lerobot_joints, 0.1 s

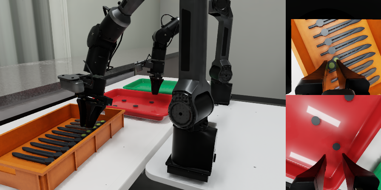R joints 36 94 -54 3 49 11, 238 -113 59, 7 8 -99, 43 -90 -4, 31. L joints -15 97 -50 24 49 -105, 286 274 56, 9 28 -95, 95 -32 0, 20. Camera -89 745 293, 39 -88 -27, -91 -41 0
{"right_j1.pos": 36.1, "right_j2.pos": 94.3, "right_j3.pos": -54.0, "right_j4.pos": 3.2, "right_j5.pos": 48.9, "right_j6.pos": 10.8, "right_grip.pos": 31, "left_j1.pos": -15.2, "left_j2.pos": 96.5, "left_j3.pos": -49.9, "left_j4.pos": 24.5, "left_j5.pos": 48.8, "left_j6.pos": -105.4, "left_grip.pos": 20}

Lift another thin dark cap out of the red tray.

{"right_j1.pos": 36.5, "right_j2.pos": 93.7, "right_j3.pos": -52.9, "right_j4.pos": -0.5, "right_j5.pos": 45.6, "right_j6.pos": 11.8, "right_grip.pos": 32, "left_j1.pos": -15.4, "left_j2.pos": 95.7, "left_j3.pos": -48.6, "left_j4.pos": 30.3, "left_j5.pos": 47.2, "left_j6.pos": -105.6, "left_grip.pos": 15}
